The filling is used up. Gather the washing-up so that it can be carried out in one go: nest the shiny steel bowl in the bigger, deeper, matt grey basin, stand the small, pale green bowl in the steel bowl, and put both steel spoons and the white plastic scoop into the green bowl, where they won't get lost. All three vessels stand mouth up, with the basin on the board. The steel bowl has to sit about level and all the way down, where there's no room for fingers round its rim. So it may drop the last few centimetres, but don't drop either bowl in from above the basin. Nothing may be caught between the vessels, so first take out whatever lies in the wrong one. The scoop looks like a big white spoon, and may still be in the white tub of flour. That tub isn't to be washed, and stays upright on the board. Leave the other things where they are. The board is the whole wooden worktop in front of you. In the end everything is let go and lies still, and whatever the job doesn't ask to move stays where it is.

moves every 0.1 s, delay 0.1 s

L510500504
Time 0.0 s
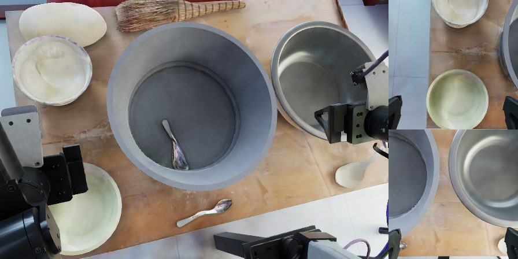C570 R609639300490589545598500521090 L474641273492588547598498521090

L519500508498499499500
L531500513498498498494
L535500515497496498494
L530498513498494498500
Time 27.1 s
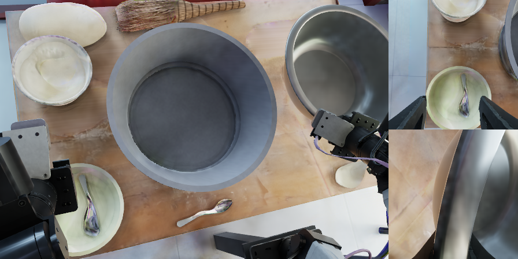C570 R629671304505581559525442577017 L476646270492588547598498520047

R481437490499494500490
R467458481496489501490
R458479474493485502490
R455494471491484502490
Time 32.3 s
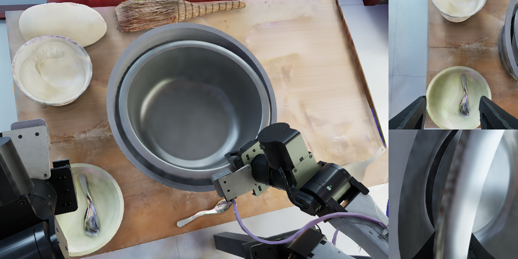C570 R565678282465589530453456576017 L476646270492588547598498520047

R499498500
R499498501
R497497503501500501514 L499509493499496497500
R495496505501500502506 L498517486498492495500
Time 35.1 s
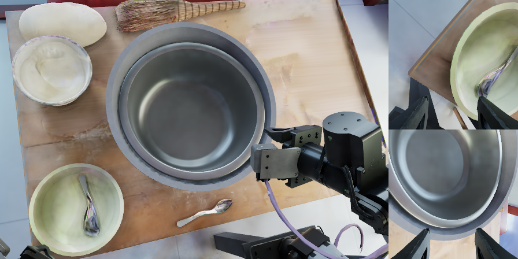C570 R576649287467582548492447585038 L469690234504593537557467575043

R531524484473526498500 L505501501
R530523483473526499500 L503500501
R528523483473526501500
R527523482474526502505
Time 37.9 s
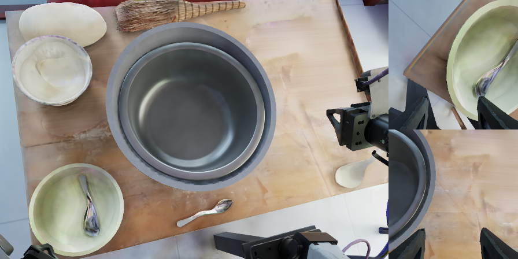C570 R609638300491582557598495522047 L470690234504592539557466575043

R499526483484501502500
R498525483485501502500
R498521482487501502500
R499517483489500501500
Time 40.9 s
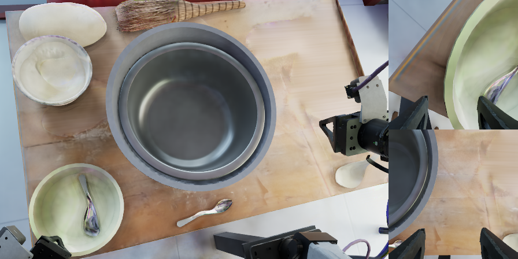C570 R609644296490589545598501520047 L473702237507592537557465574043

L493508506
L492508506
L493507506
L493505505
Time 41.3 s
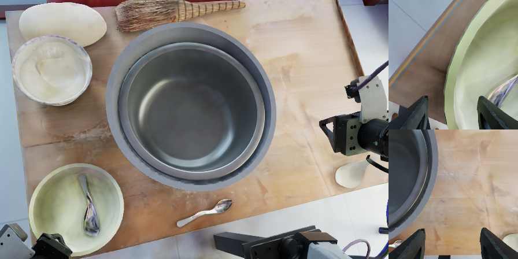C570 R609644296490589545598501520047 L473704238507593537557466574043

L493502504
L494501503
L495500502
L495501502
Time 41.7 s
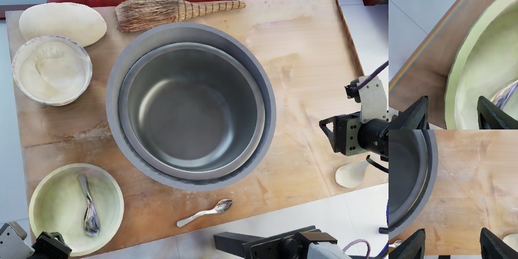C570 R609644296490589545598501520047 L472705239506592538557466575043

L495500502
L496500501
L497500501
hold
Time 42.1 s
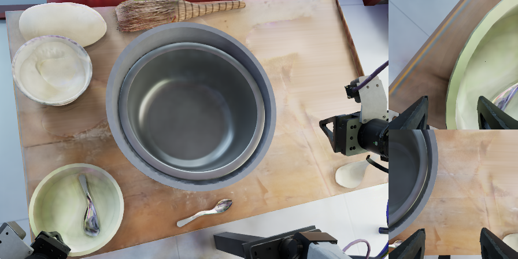C570 R609644296490589545598500520047 L472705239505592538557466575043

hold
hold
hold
hold
L501500500500500500460
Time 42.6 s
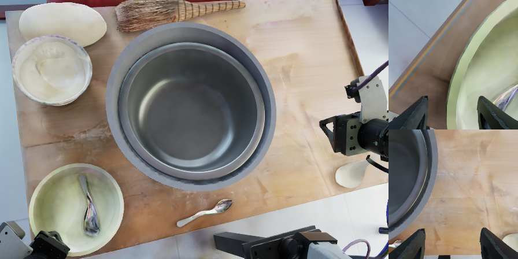C570 R609644296490589545598500520047 L471705239505592538557466575043

L501500500500500500460
L500500500500500500478
L500500498499500500490
L499501498499500500490
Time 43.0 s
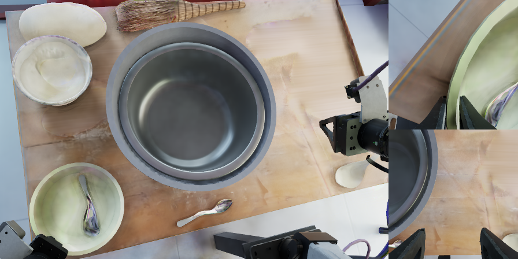C570 R609644296490589545598500520047 L471705240506592539557465574011

L499500498499500500490
L500489499500502501490
L500477499500504502490
L499456500501508504490
L499441500502511505490
L502429501503514504490
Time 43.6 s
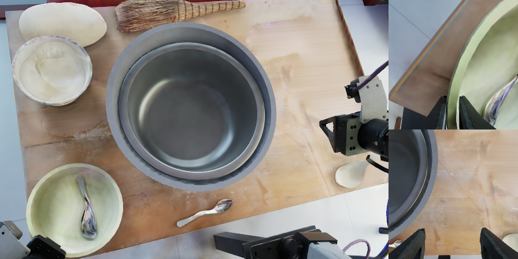C570 R609644296490589545598500520047 L470698239503592538561468573010

L507425500503515502490
L514425501503517500490
L519426503503518499490
L529433515503520497490
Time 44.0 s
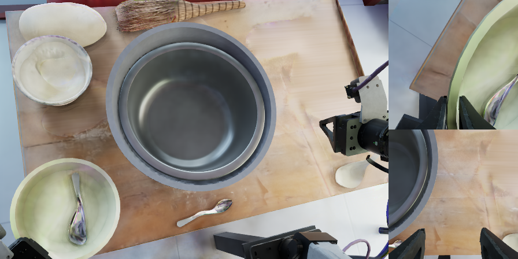C570 R609644296490589545598500520047 L467675240499592540572473564010

L538438526503522496490
L543456533502520494490
L541471532501514493490
L536483530499509493490
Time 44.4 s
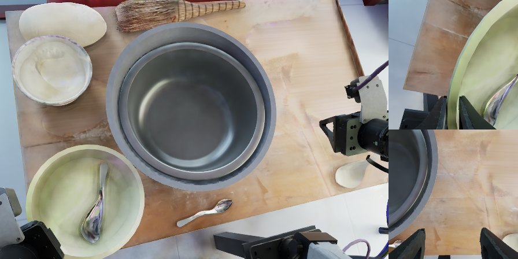C570 R609644296490589545598500520047 L476657249508591540586474543010

L524487523500504495490
L520489526501502497490
L521490530501503497490
L526490538502506498490
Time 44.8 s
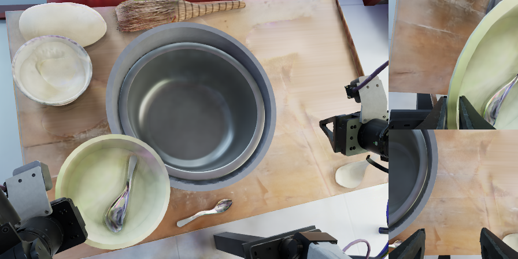C570 R609644296490589545598500520047 L485656255516593533589472535010

L519490533503503498490
L518490534504502498490
L520489536504503498490
L525489542504506498490
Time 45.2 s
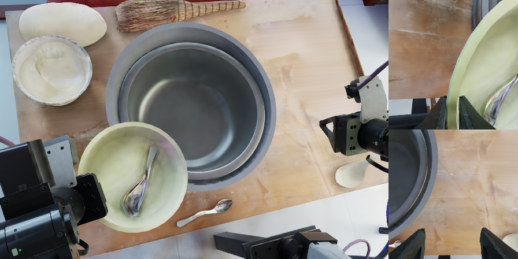C570 R609644296490589545598500520047 L492656264519594529592472529010

L521490536504505498490
L521490535504504498490
L523490536504505498490
L527490542503507498490
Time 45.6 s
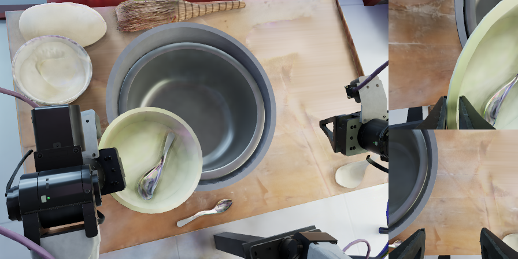C570 R609644296490589545598500520047 L500656273522594525594473522010

L523491535504506497490
L522495534503506497490
L524497533503507497490
L528499539503509497490
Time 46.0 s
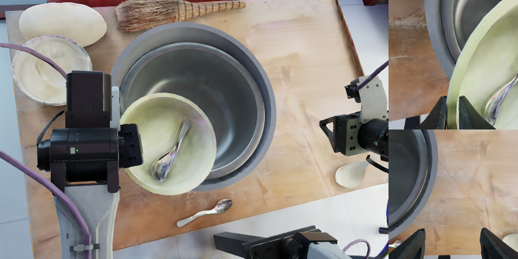C570 R609644296490589545598500520047 L506657283524595522595473514010

L525499532503507497490
L523504531503507497490
L523507530504508497490
L526512536504510497490
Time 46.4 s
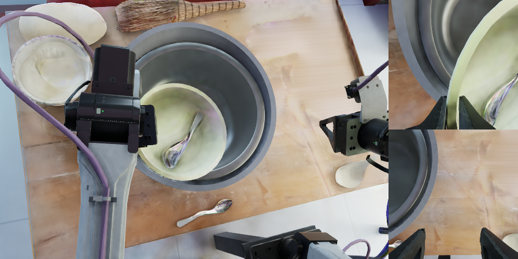C570 R609644296490589545598500520047 L513661291525595518596473507010

L522509530504509497490
L521513529505510496490
L520516527505511496490
L523521530505512496490
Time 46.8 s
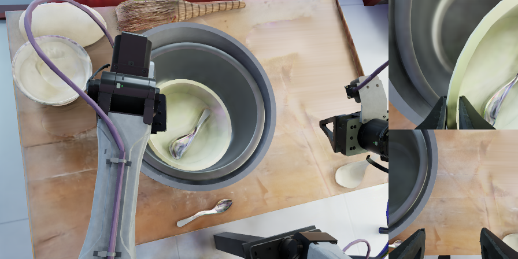C570 R609644296490589545598500520047 L518668298526596514597474500010

L521517525504510496490
L521519525505510495490
L521519525506511495490
L523526526506512495490
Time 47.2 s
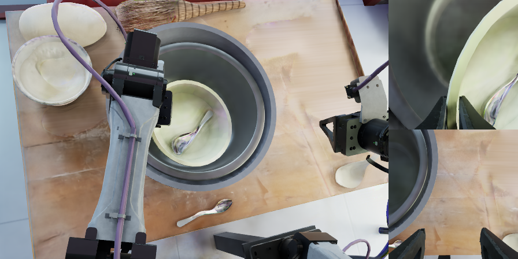C570 R609644296490589545598500520047 L522677304526596511596475492010

L521523521504510495490
L520523519504510495490
L518520517504509494490
L518520516503509494490
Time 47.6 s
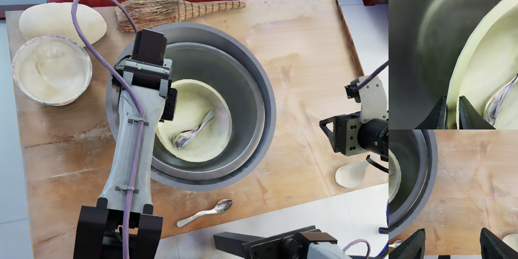C570 R609644296490589545598500520047 L526686309527596511595475484010

L518519514502509495490
L517515511501508495490
L516509511502507495490
L515504511503506494490
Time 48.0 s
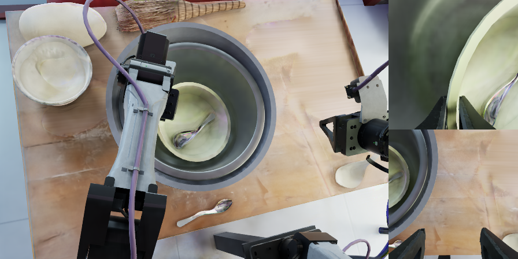C570 R609644296490589545598500520047 L528694312527596508594475479010

L513502512504505494490
L513504511503505495490
L512506511502505496490
L512508510502505497490
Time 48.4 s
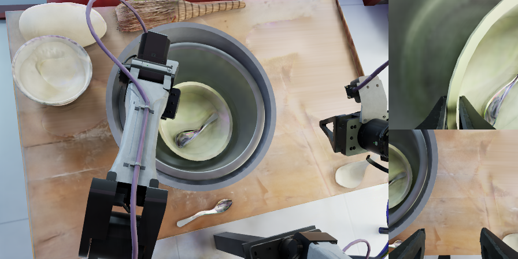C570 R609644296490589545598500520047 L530695313530595509593473476010

L510508509502504497490
L509506507501504498490
L508506506501503498490
L507505505501503499490
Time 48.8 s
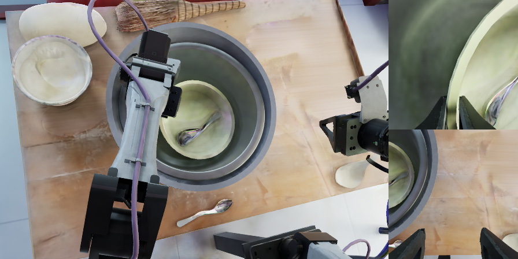C570 R609644296490589545598500520047 L531695314532594509592472474010

L506505504
L506505504
L505505503
L504505503
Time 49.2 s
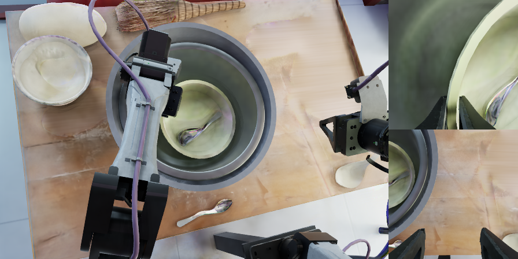C570 R609644296490589545598500520047 L531696315533594510592471473010

L504504502
L502503501
L501503500
L500503500
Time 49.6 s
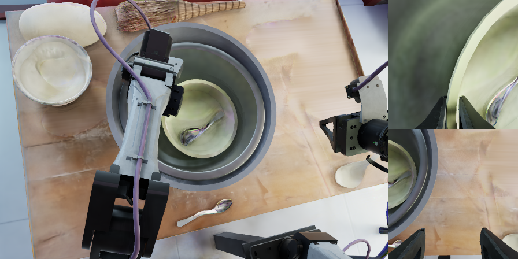C570 R609644296490589545598500520047 L533696316534594510591470472010

L500503500
L500503500
L500503499
L499503499
L499503499
L499503499499500501522
L499503499499500501522
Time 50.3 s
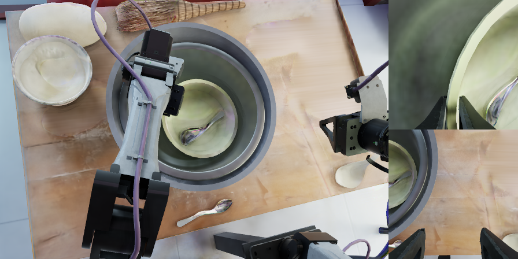C570 R609644296490589545598500520047 L533696316534594510591470471012

L499501499499500500518
L500492500
L500488501502499497500
L501488501502499497500
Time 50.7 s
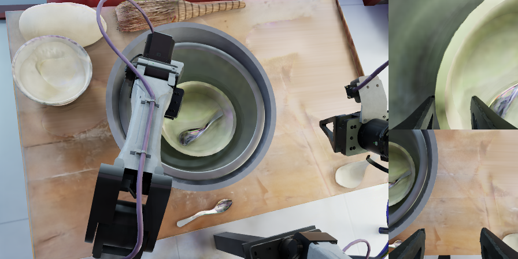C570 R609644296490589545598500520047 L533700315530595508592473471031

L501479500502500497500
L502471500502500497500
L502453501504503498500
L501438502505506499500
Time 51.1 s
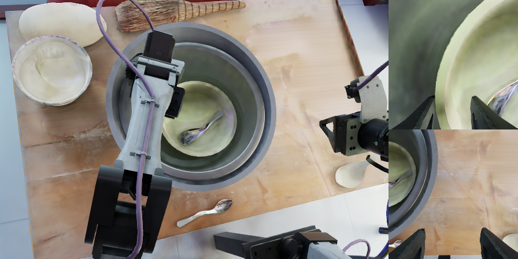C570 R609644296490589545598500520047 L533697316531595508591472471031

L501427496507512500500
L500424487508516502500
L502445467507518503505
L503465454505518503505
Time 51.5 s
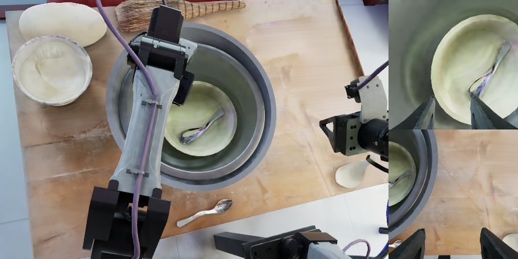C570 R609644296490589545598500520047 L534676318533593515588476459032

L504483448504517503500
L507493451505516502500
L507499455506515502500
L508499459508514501500
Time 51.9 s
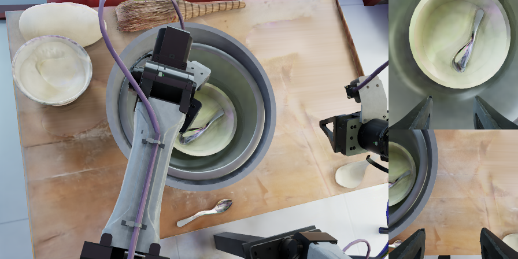C570 R609644296490589545598500520047 L535670301533594512580479444036

L506497474508511500500
L506496475509510499500
L507498473510511499500
L508500462509512499500
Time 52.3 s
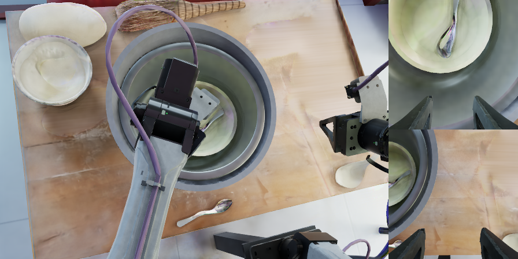C570 R609644296490589545598500520047 L536669289535593514573483434036

L508497472508510499500
L508496474508510499506
L508499472508511498506
L509502462507513499500
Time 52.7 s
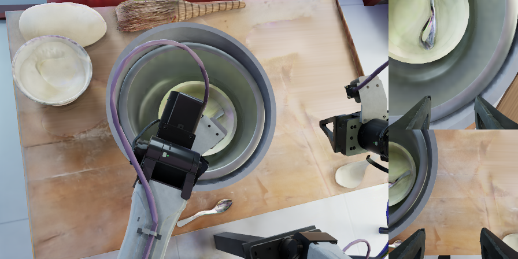C570 R609644296490589545598500520047 L538669278537591516564487425040

L507500471506510498500
L508498472507510498500
L508500469507510497500
L509502460507512497500
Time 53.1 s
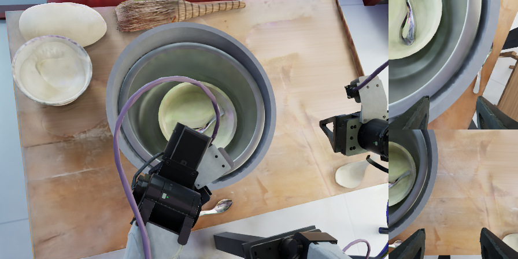C570 R609644296490589545598500520047 L540668266540590517555491417041

L507500471506510498500
L507502472506509497500
L508507470505510498500
L508511462505512498500
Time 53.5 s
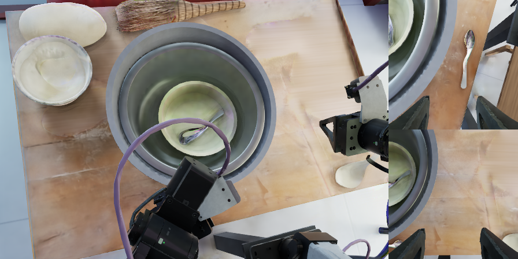C570 R609644296490589545598500520047 L542668255545588518545495411041

L507520472505509497500
L504531484505505498500
L503528496503502499505
L504528505503500499505
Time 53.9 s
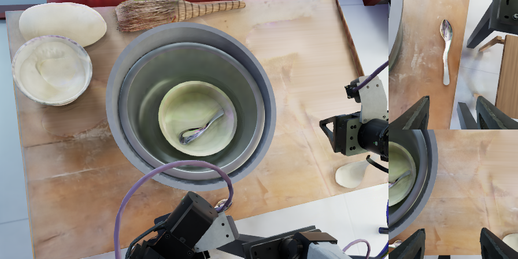C570 R609644296490589545598500520047 L543676243548587514534497406042

L505527512504499498500
L504536511503499498500
L503538511503499498500
L504525511504499498500
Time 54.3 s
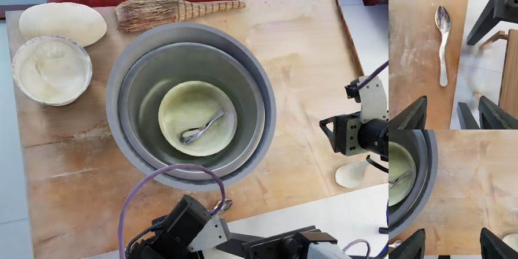C570 R609644296490589545598500520047 L543686243547587513533497406046

L505520512504499497500
L505517512504499497500
L503521510503499498500
L502519508
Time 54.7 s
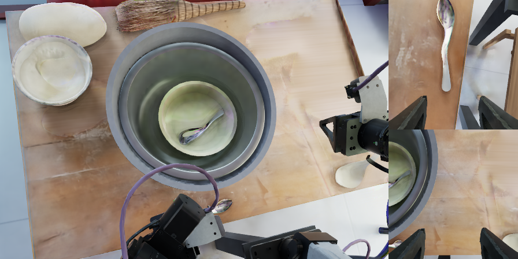C570 R609644296490589545598500520047 L543694244548587515534498406046

L503514508503500498500
L503511507503500498500
L503511506
L502511505
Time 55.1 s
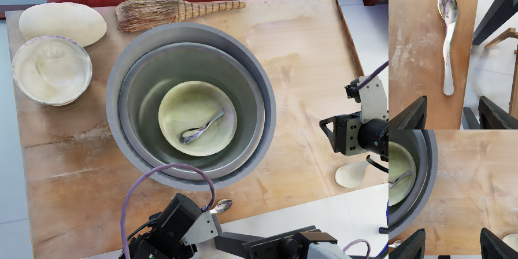C570 R609644296490589545598500520047 L543698245548586516533499406046

L501511504
L501511504
L501508504
L501506503
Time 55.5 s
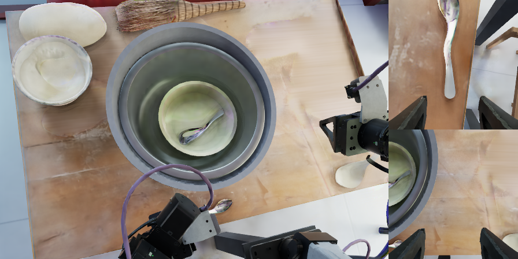C570 R609644296490589545598500520047 L544701246548586516533499406046

L501503503
L500503502
L500504501
L500504501
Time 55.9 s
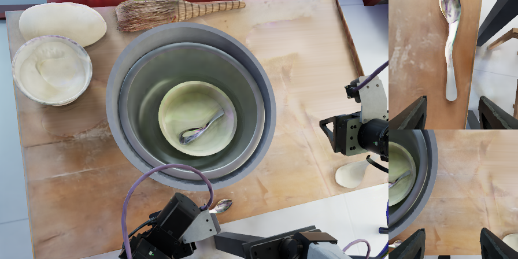C570 R609644296490589545598500520047 L544702246549586517533500406046

L500503501
hold
hold
hold
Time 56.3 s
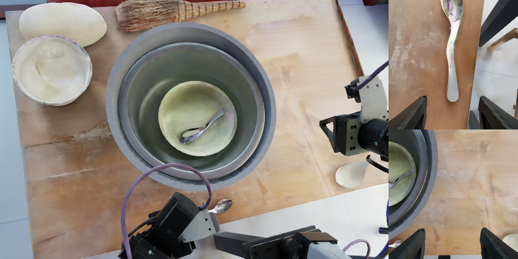C570 R609644296490589545598500520047 L544702247549586517534500406046

hold
hold
L501503500
L502506500
L503507501
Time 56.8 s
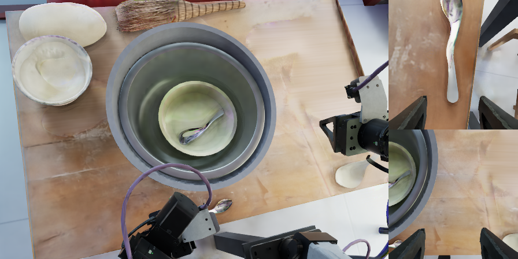C570 R609644296490589545598500520047 L544703247549586517534499406046

L505506502
L506505503
L506504503
L506505503
